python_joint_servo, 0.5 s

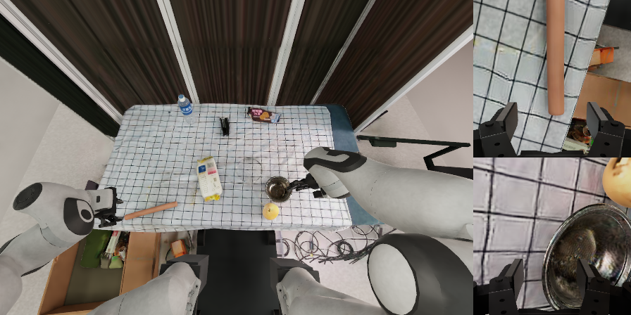R joints -4 11 -6 -146 42 138 80, 401 -255 61, -8 45 -89, -13 88 46, 47. L joints 24 -16 23 -161 7 146 68, 264 504 140, 2 -3 -100, -96 -29 -1, 60. Camera 192 0 874, 41 3 -91, 4 -100 -2
right.servo_j([-0.069, 0.185, -0.100, -2.550, 0.741, 2.417, 1.398])
right.gripper.move(0.047)
left.servo_j([0.420, -0.272, 0.396, -2.815, 0.129, 2.551, 1.180])
left.gripper.move(0.060)

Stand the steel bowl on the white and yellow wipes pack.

right.servo_j([-0.062, 0.241, -0.080, -2.527, 0.781, 2.460, 1.364])
right.gripper.move(0.007)
left.servo_j([0.452, -0.321, 0.378, -2.814, 0.197, 2.508, 1.129])
